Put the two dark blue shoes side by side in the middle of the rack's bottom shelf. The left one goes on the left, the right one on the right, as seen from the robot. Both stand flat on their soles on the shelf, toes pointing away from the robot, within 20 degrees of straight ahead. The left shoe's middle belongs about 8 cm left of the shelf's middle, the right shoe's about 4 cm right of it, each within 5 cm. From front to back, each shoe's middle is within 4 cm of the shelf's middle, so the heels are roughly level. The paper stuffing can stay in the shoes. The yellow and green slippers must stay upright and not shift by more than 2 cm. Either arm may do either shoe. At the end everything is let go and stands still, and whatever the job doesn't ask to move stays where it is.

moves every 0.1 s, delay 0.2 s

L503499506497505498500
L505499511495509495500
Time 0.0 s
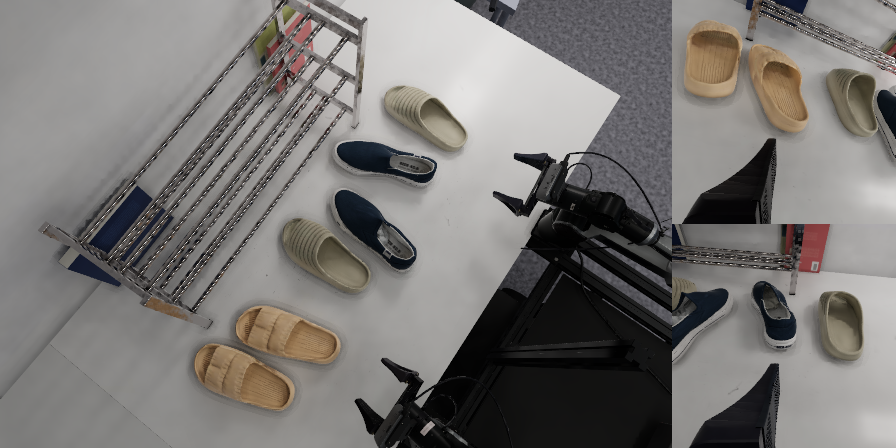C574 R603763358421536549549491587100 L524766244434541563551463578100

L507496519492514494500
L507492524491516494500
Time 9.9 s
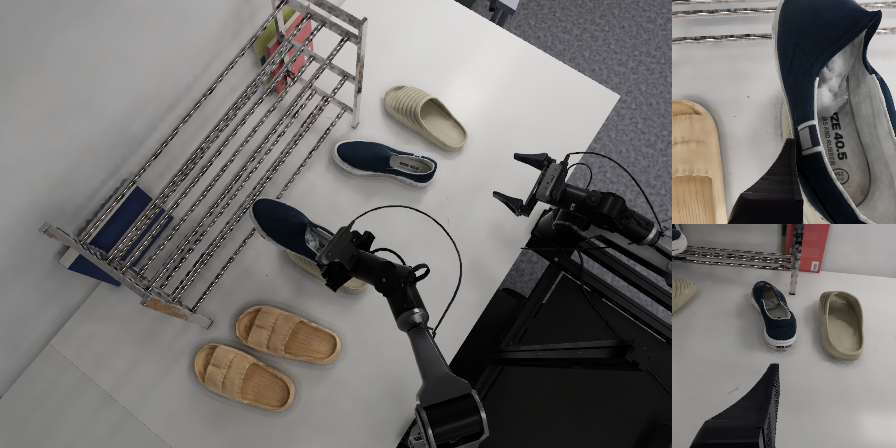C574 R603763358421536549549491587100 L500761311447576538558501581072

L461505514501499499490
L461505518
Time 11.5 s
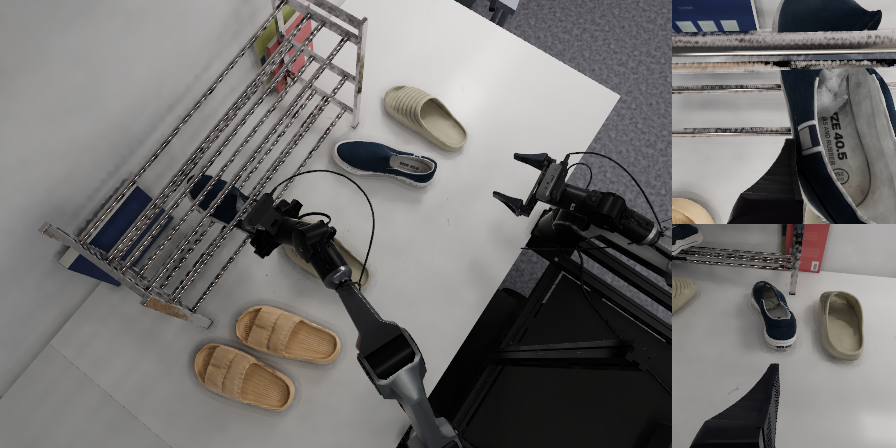C574 R603763358421536549549491587100 L463765329446576535556501583072

L495508503
L495509502
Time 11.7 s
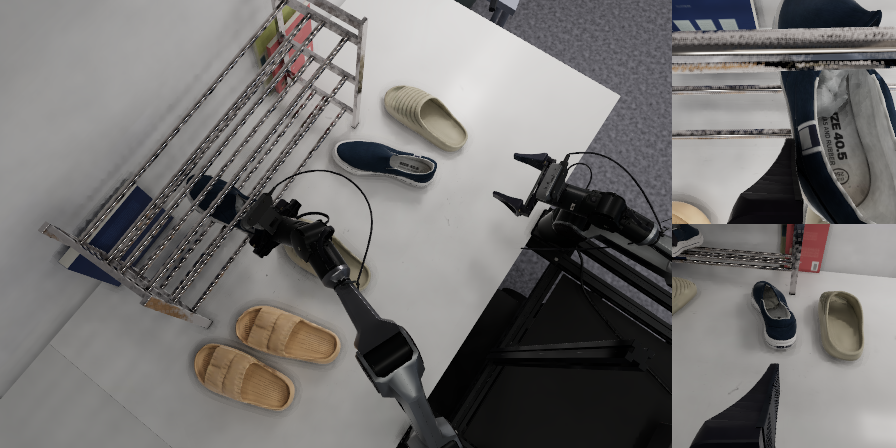C574 R603763358421536549549491587100 L462766329446577535556501583072

L496509503
L496508503503500500529
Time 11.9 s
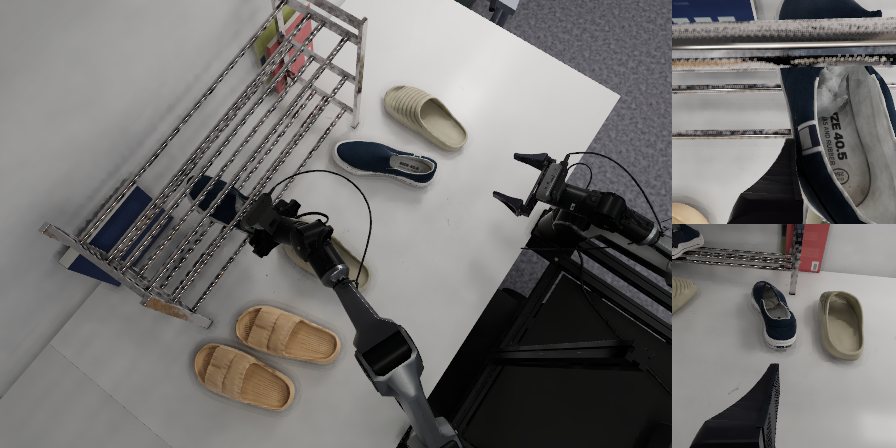C574 R603763358421536549549491587100 L462767329446577535556502583072

L496507502502500500529
L496507501502500500524
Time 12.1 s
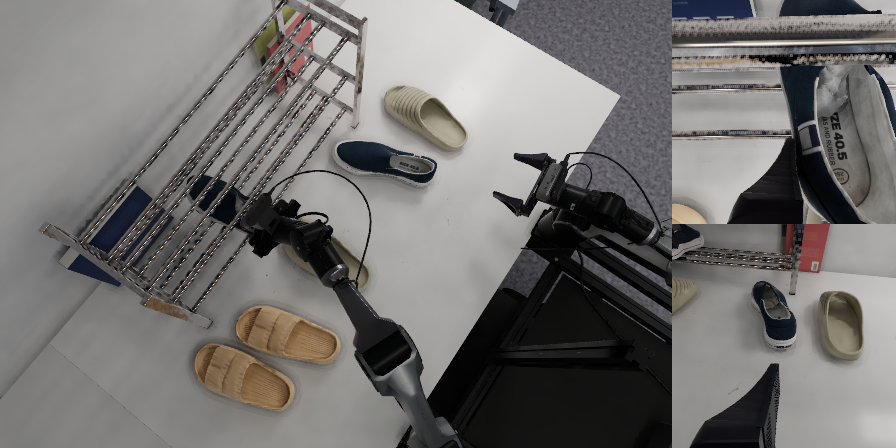C574 R603763358421536549549491587100 L462767329446577535556501583074

L497508499501500500505
L497508499
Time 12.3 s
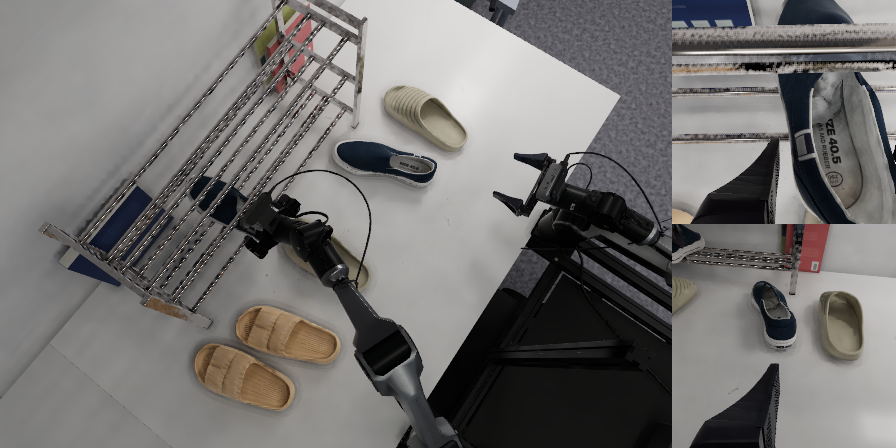C574 R603763358421536549549491587100 L462767330446576536556501583097

L498508498
L499506498
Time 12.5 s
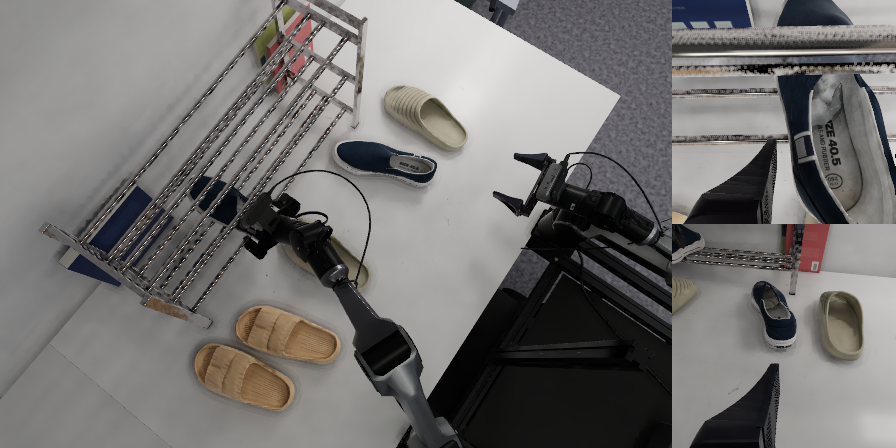C574 R603763358421536549549491587100 L461767330446575537556500583099

L499504499
L500503499
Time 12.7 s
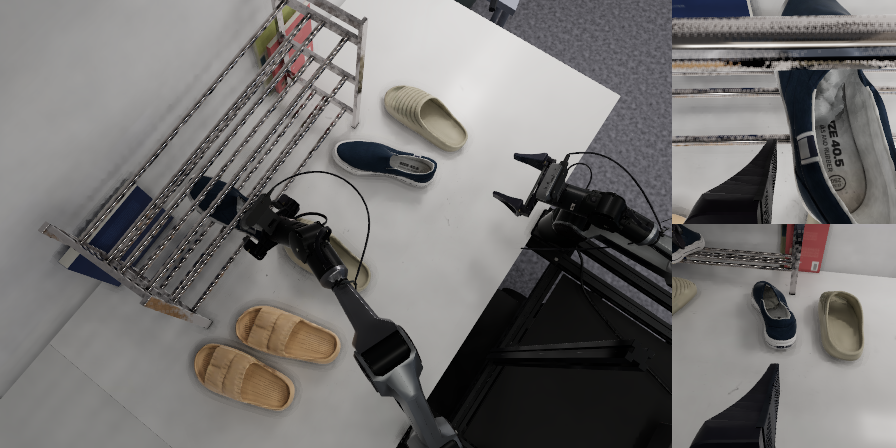C574 R603763358421536549549491587100 L461768330446575537556500583099

hold
hold
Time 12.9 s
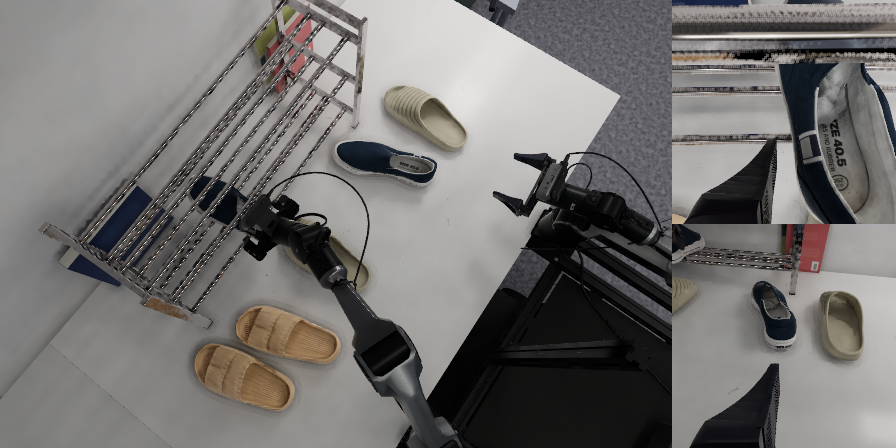C574 R603763358421536549549491587100 L461768330446575537556500583099

hold
hold
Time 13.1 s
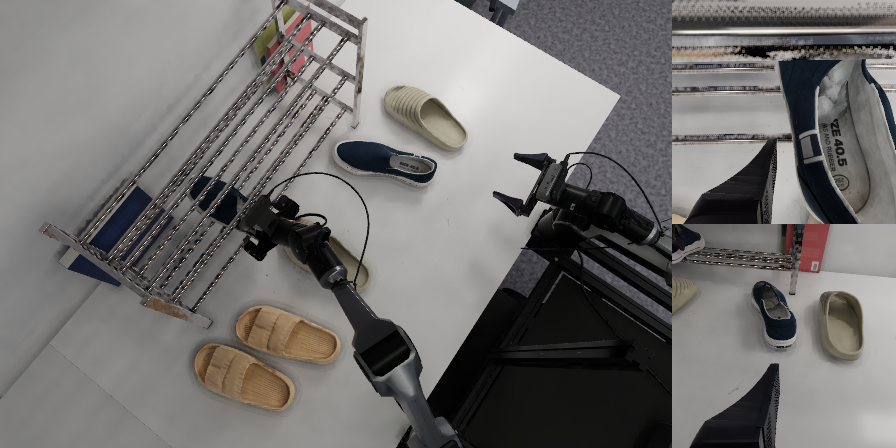C574 R603763358421536549549491587100 L461768330446575537556500583099

hold
R495501502499499499500 L510491494
R489502505498499497500 L521483488
R489501505 L519481489
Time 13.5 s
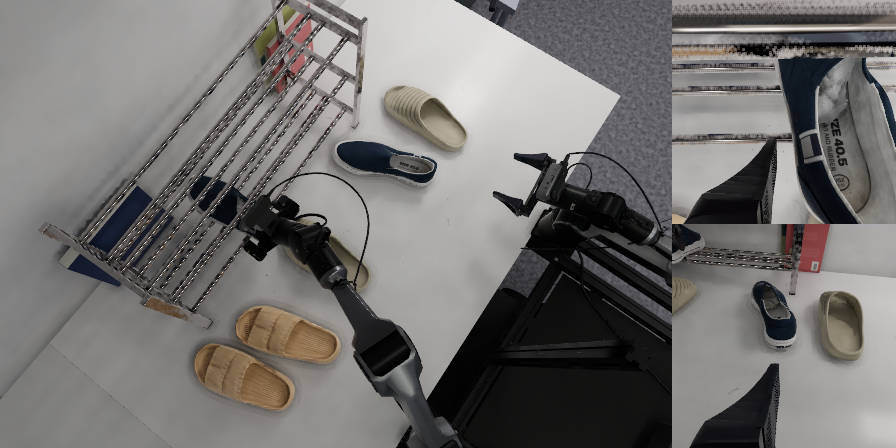C574 R603763358421537549549491587100 L461769329446576537556500583099

R487499506500499498500 L523477488
R484500506500498498500 L528478484
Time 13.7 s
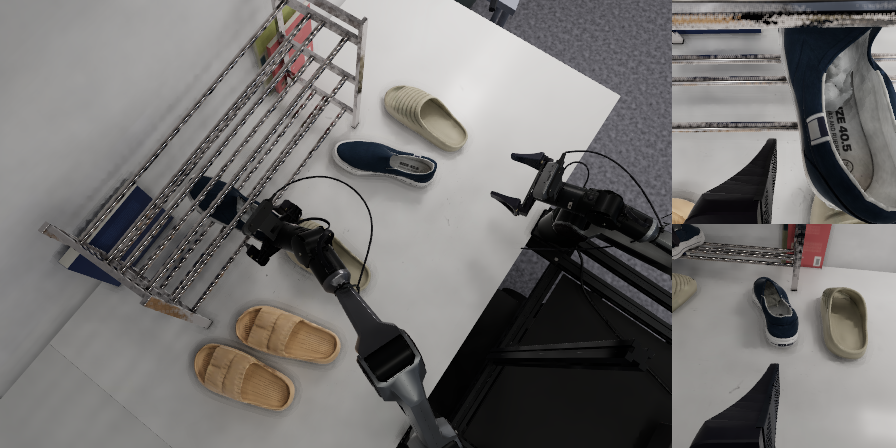C574 R601764359421539548549492587100 L463767326446576535555500583099

R482500507500498497500 L530480481
R479499507500497498500 L528482476502502501500
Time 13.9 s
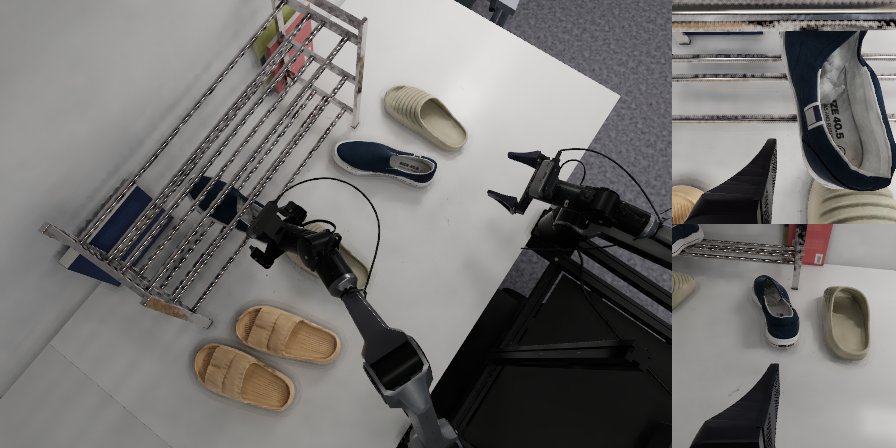C574 R600764359422541547548492587100 L467764324446576536555500583099

R477499507500496498500 L525484471502503501500
R477499507500496498500 L522487469502503501500
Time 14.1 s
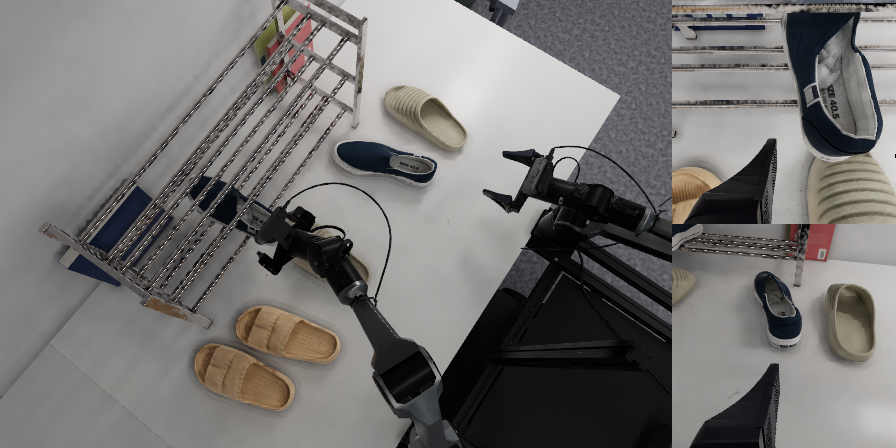C574 R597765360422544545547492588100 L471761320446576536555500583099

R475499508499495498500 L517489466503504501500
R473500508499494497500 L513491463503504502500
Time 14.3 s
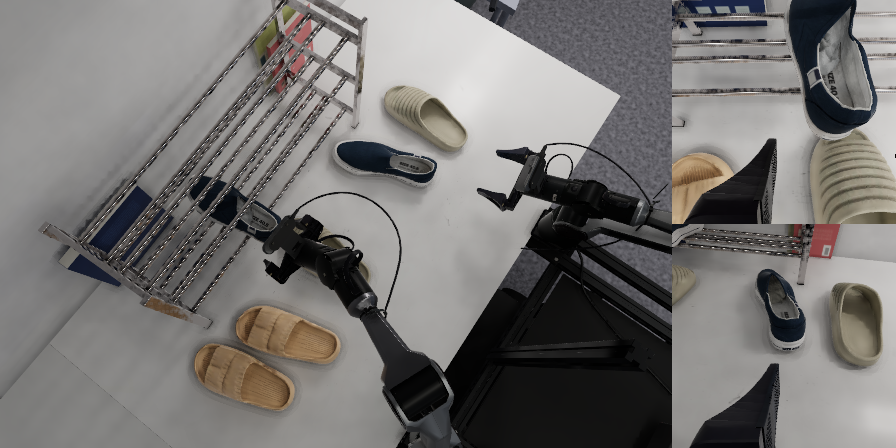C574 R594766361423546544546493589100 L476759314446576537557500582099

R472501508498493498500 L510492463503504502500
R472500509498493499500 L509493462503504502500
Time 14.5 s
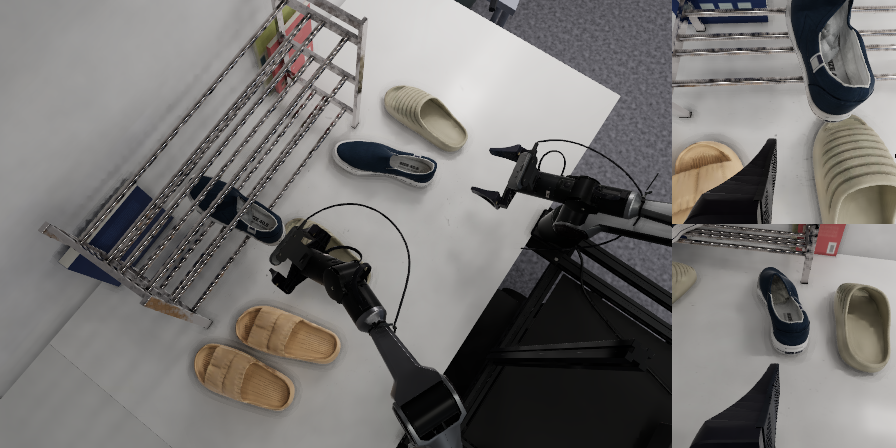C574 R590766363423548542544492590100 L479757309446575539558499581099

R479501506497493500500 L506494476502503501500
R477503506496491499500 L506494475503503501500
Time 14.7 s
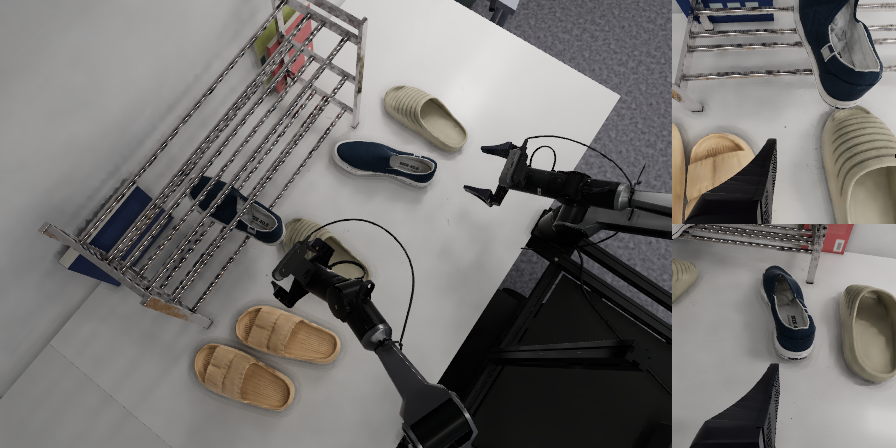C574 R585767364423550539541492591100 L480756302446574541560499580099

R474505506495490498500 L506494472503503501500
R471505507494488498500 L508494464503503501500
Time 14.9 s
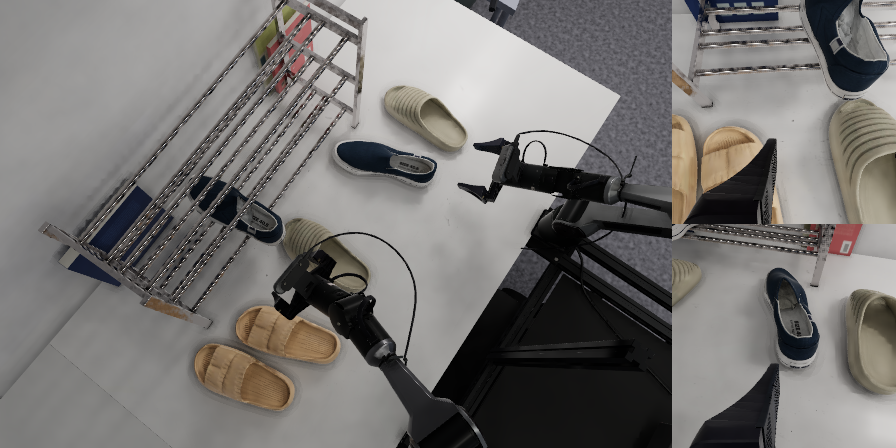C574 R582767365422551536537492592100 L481756297446573542561499579099

R472505508494487499500 L507494461503502502500
R474506508494487499500 L507495462503502502500
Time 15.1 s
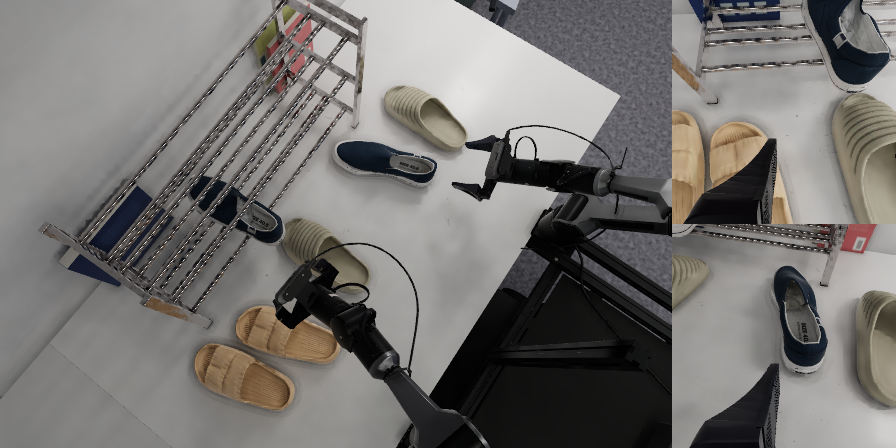C574 R578768366421553530532494595100 L482755292446572544562498578099

R483505504496491499500 L507495462504502502500
R492501501497496500500 L507494461504501503500
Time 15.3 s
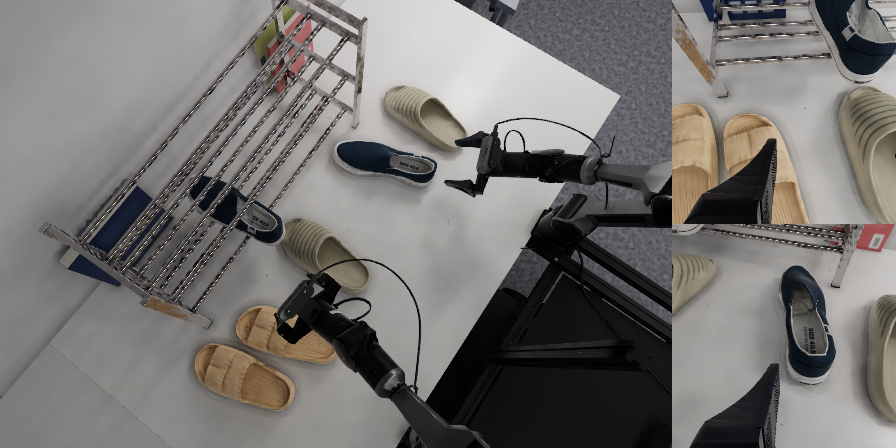C574 R573769368420556522525497597100 L483754284446571545563498578099

R498501500 L507494462504501504500
L507494462503500504500
